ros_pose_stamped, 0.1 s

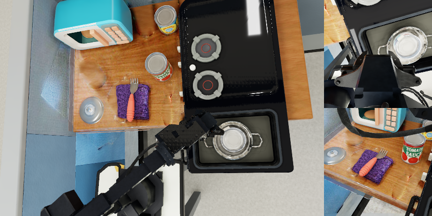R 188 -201 118, 1 -1 -100, -19 -98 1, 36. Camera 151 -251 724, 14 25 -96, 4 -97 -25
pose: {position: {x: 0.1883, y: -0.2012, z: 0.1185}, orientation: {x: 0.995, y: -0.098, z: 0.004, w: 0.004}}
gripper: {position: 0.0361}

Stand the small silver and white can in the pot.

pose: {position: {x: 0.2031, y: -0.1602, z: 0.1265}, orientation: {x: 1.000, y: -0.024, z: 0.007, w: 0.007}}
gripper: {position: 0.0471}
